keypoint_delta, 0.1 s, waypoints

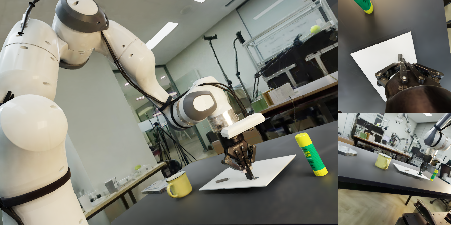R 165 249 706, -3 100 -3, -96 -3 -27, 2. Camera 286, 3 -7 100, 90 44 0

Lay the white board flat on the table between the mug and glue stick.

R481502496501500506511502504
